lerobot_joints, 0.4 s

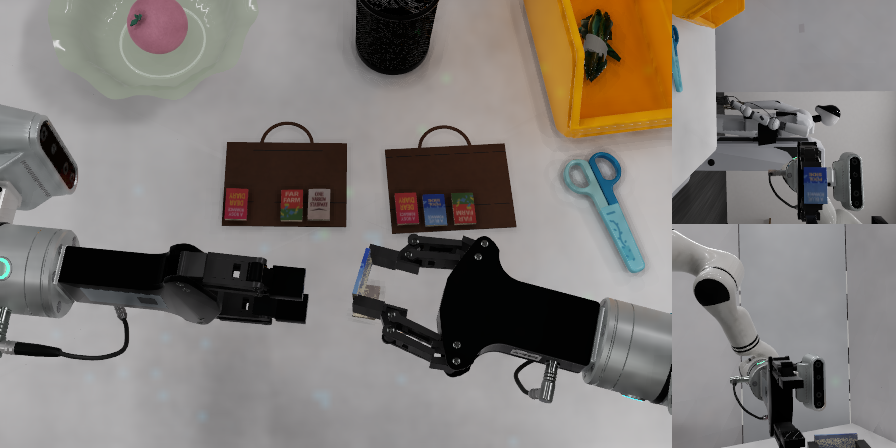R joints -3 100 -114 -74 -42 -65 59, 274 -35 241, 31 95 -3, 95 -31 0, 31. L joints -65 -109 95 -39 62 123 -115, 261 26 261, -14 -99 0, 0 0 100, 39. Camera 99 0 785, 37 -1 -93, -3 -100 0
{"right_j1.pos": -2.7, "right_j2.pos": 100.4, "right_j3.pos": -114.0, "right_j4.pos": -74.3, "right_j5.pos": -42.1, "right_j6.pos": -65.4, "right_j7.pos": 59.4, "right_grip.pos": 50, "left_j1.pos": -64.5, "left_j2.pos": -108.9, "left_j3.pos": 95.2, "left_j4.pos": -38.7, "left_j5.pos": 61.8, "left_j6.pos": 123.0, "left_j7.pos": -115.0, "left_grip.pos": 63}

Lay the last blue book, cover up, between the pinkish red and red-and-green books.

{"right_j1.pos": -1.6, "right_j2.pos": 103.9, "right_j3.pos": -112.6, "right_j4.pos": -67.2, "right_j5.pos": -39.1, "right_j6.pos": -72.1, "right_j7.pos": 54.6, "right_grip.pos": 40, "left_j1.pos": -64.5, "left_j2.pos": -107.1, "left_j3.pos": 89.7, "left_j4.pos": -38.7, "left_j5.pos": 68.0, "left_j6.pos": 120.9, "left_j7.pos": -113.8, "left_grip.pos": 62}
